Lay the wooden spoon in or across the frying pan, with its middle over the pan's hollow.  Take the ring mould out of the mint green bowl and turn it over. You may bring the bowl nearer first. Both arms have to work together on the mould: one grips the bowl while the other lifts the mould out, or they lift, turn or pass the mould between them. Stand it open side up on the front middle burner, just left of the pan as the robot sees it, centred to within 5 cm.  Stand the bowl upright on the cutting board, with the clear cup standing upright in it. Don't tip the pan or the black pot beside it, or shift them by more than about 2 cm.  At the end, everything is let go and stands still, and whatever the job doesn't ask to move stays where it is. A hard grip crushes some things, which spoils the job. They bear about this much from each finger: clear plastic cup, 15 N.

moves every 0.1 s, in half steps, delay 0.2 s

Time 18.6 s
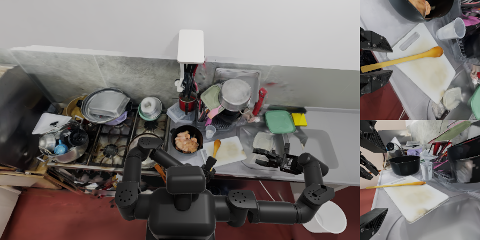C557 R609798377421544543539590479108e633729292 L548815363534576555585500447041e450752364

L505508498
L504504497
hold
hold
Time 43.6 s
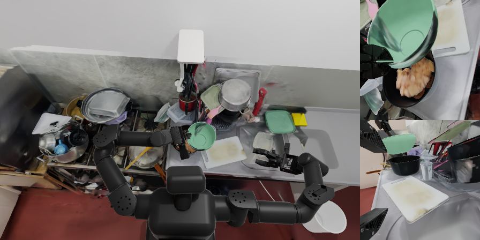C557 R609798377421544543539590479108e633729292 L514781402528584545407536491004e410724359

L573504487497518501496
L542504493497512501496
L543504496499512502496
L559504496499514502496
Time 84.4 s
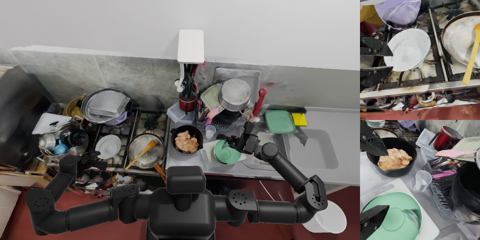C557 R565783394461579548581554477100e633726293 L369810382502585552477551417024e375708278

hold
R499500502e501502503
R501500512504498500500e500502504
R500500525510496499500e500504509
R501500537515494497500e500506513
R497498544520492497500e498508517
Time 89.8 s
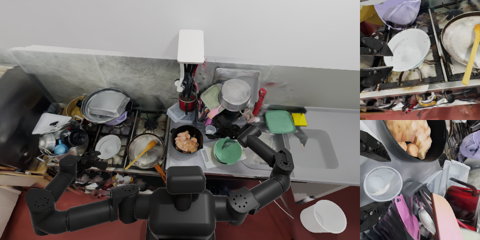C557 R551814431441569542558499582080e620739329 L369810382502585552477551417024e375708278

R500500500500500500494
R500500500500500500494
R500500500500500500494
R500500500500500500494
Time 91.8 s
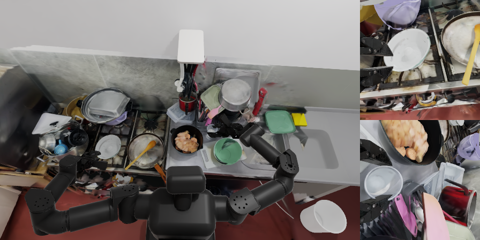C557 R553806429441569542558500581064e622735326 L369810382502585552477551417024e375708278

R505474491
R505472491
R507472492
R507472492
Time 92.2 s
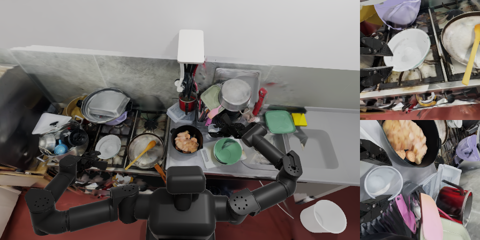C557 R554802426441569542558500581064e624734323 L369810382502585552477551417024e375708278

R505472491
R505472491
R506472494
R506472494
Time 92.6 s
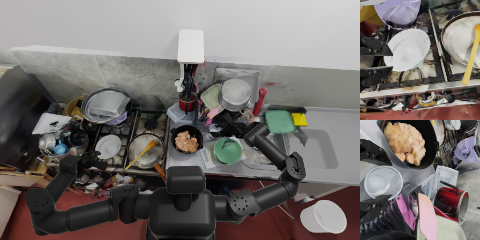C557 R555797424441569542558500581064e626732321 L369810382502585552477551417024e375708278

R504470493
R504470493
R504470493
R504472493
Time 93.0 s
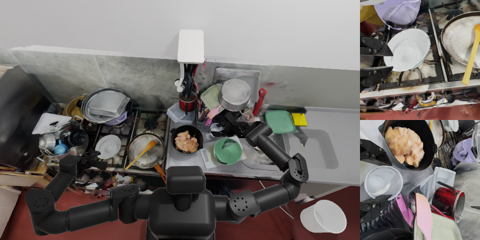C557 R557793423441569542558500581064e627730319 L369810382502585552477551417024e375708278

R503472495
R505472496
R502480496
R500490500
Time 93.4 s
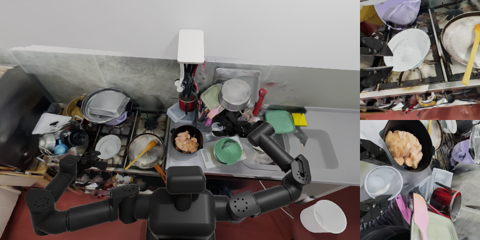C557 R557789421441569542558500581064e628729317 L369810382502585552477551417024e375708278

R500496500
hold
R499496502
R499496502
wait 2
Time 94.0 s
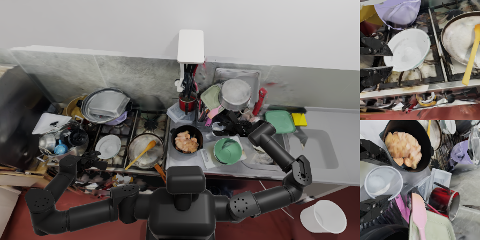C557 R558786421441569542558499581064e628728316 L369810382502585552477551417024e375708278

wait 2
R510500490e505500487
R535500460e518498450
R562502422e530496407
R573504394e530494377
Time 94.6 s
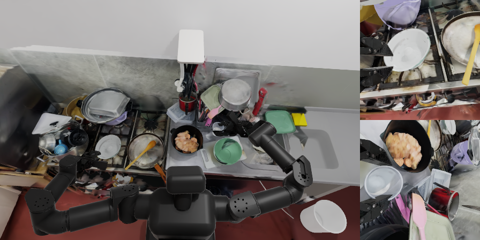C557 R558786420441569542558499582064e628728315 L369810382502585552477551417024e375708278

R566506386e520494370
R549504397e508494384
R528504431498502499500e501496423
R512504470e499498468
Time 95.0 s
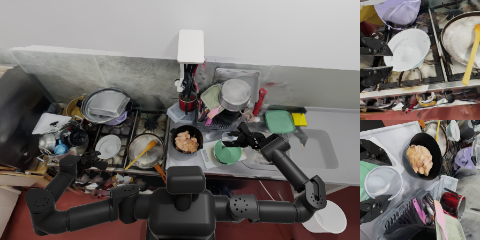C557 R571786402441569542558499582064e633727293 L369810382502585552477551417024e375708278

R502502492
hold
hold
hold
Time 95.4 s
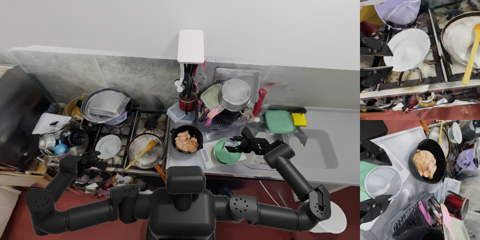C557 R574786393442569543558499581064e634727284 L369810382502585552477551417024e375708278

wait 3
R500512500
R498522499
R499528497
R501528498
R502530501
R500530500
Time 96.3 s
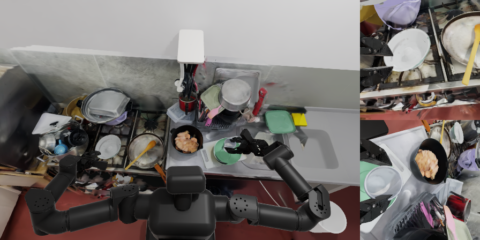C557 R574790393442569542558499581064e634727284 L369810382502585552477551417024e375708278

R500530500
R500530500
R500530500
R500528500
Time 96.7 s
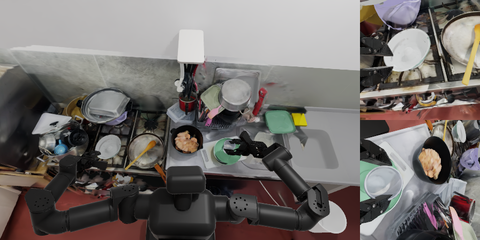C557 R574794393442569543558499581064e634727284 L369810382502585552477551417024e375708278

R500528500
R500530500
R500530500
R500530500
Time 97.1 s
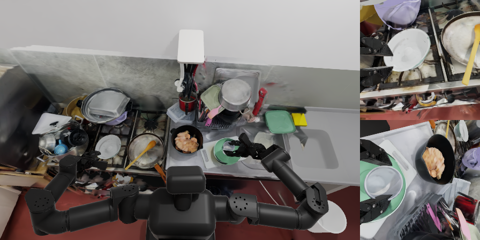C557 R575800393442569543558499581064e634728286 L369810382502585552477551417024e375708278

R500528500
R500528500
R500526500
R500524500
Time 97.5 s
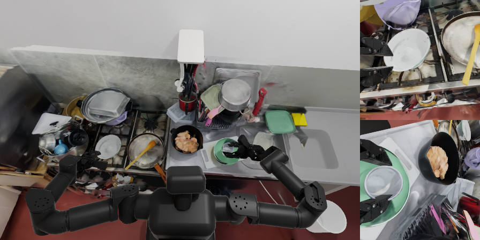C557 R575806393442569543558499581064e634729287 L369810382502585552477551417024e375708278

R499516502499500502530
R499508502500500500530
R500502500500500500524
R498500499500500500509
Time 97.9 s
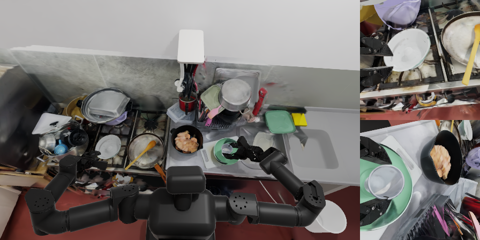C557 R575809393442569542558499581078e634729288 L369810382502585552477551417024e375708278

hold
hold
hold
hold
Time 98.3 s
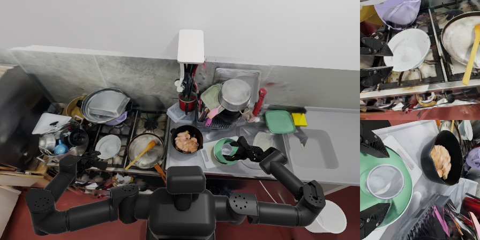C557 R574809393442569542558499581094e634729288 L369810382502585552477551417024e375708278

R504492497
R507484495
R509476496
R509474496
R509474496
R511474497
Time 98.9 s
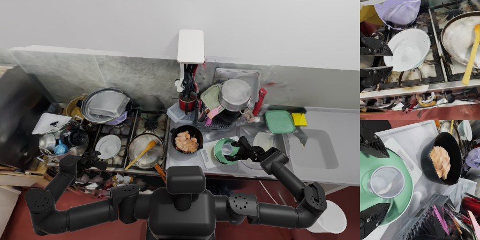C557 R576807391442569542558500581094e634729286 L369810382502585552477551417024e375708278

R509474496
R509474496
R509474496
R511474497
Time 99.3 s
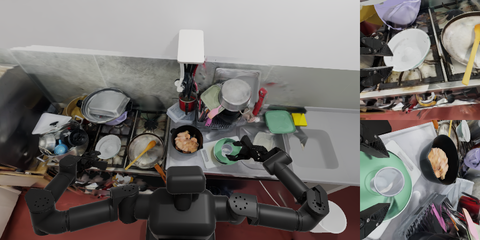C557 R578802390442569542558500581094e633728283 L369810382502585552477551417024e375708278

R509476496
R509476496
R509474496
R511474497
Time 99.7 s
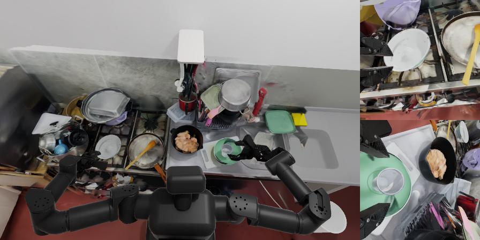C557 R579798389442569542558500581094e633727280 L369810382502585552477551417024e375708278

R505482498
R502492501
hold
hold
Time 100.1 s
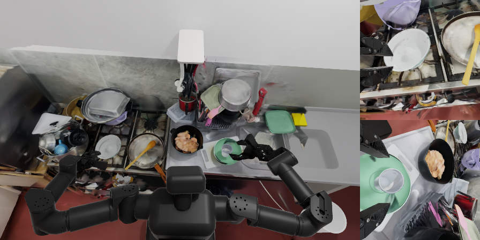C557 R581794388442569542558499581094e633726278 L369810382502585552477551417024e375708278

hold
hold
hold
hold
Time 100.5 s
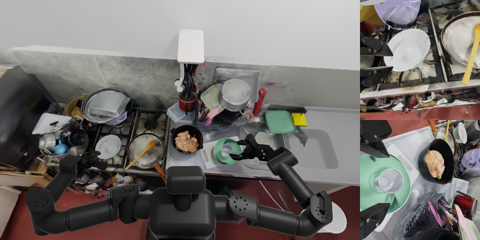C557 R581794388442569542558499581094e633726278 L369810382502585552477551417024e375708278

hold
hold
hold
hold
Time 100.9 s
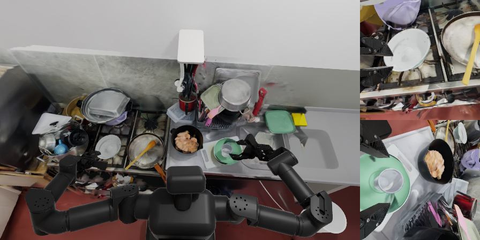C557 R581794388442569542558499581094e633726278 L369810382502585552477551417024e375708278

hold
hold
hold
hold
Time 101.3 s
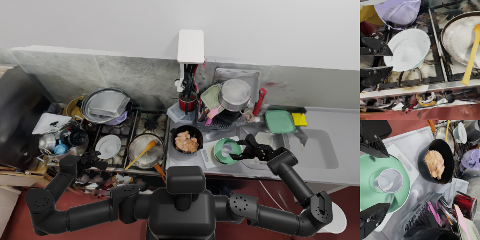C557 R581794388442569542558499581094e633726278 L369810382502585552477551417024e375708278

done
